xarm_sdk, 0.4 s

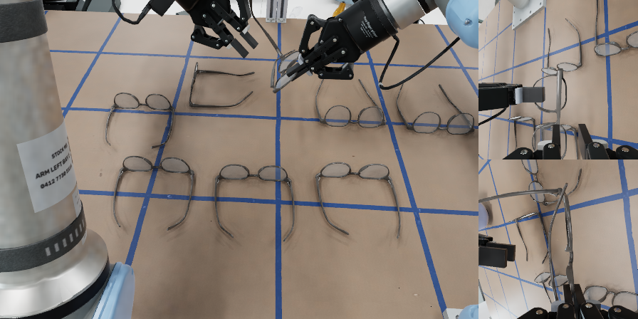R 464 -15 180, -1 74 -67, -19 -66 -72, 4. L 511 72 200, -29 -72 -63, -3 67 -75, 20. Camera -134 47 572, 69 4 -72, 6 -100 1
right.set_servo_cartesian([464.1, -15.5, 180.4, -133.0, 8.6, -7.0])
right.set_gripper_position(38)
left.set_servo_cartesian([510.8, 71.7, 200.0, -130.2, -12.6, 168.2])
left.set_gripper_position(192)

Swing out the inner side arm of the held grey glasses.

right.set_servo_cartesian([464.4, -15.4, 180.6, -134.4, 16.1, -14.1])
right.set_gripper_position(1)
left.set_servo_cartesian([506.3, 37.5, 181.5, -129.0, -13.9, 166.7])
left.set_gripper_position(191)
